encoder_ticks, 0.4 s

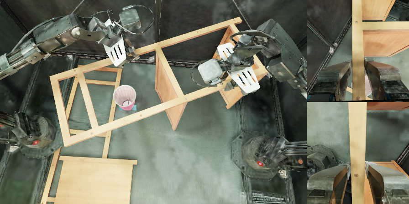R joints -33 -11 -12 4 111 -57, 142 -225 351, -4 5 -100, 89 45 -1, 21. L joints 31 -4 -10 -5 63 6, 232 61 348, 26 -57 -78, -90 -43 1, 19. Camera -155 -27 890, 38 2 -93, 9 -100 1
1675,1924,1909,2095,3312,1396,21,2405,2004,1939,1990,2770,2116,19

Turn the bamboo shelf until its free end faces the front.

1661,1909,1923,2099,3317,1263,0,2244,1955,1988,2195,2785,1816,0
